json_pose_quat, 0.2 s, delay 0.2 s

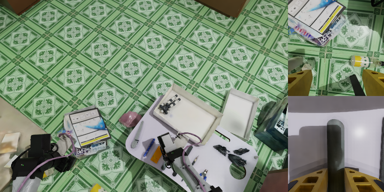R 368 -133 273, 35 -14 -93, -40 -92 -1, 19. L 238 336 423, 32 -10 -94, -33 -95 -1, 60. Camera 159 -15 1321, 42 7 -91, 17 -99 0
{"right": {"position": [0.368, -0.133, 0.273], "rotation": [0.036, 0.960, -0.203, 0.189], "gripper": 0.019}, "left": {"position": [0.238, 0.336, 0.423], "rotation": [0.026, 0.972, -0.163, 0.170], "gripper": 0.060}}

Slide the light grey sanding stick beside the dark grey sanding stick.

{"right": {"position": [0.370, -0.134, 0.273], "rotation": [0.046, 0.957, -0.208, 0.199], "gripper": 0.036}, "left": {"rotation": [0.026, 0.971, -0.163, 0.171]}}
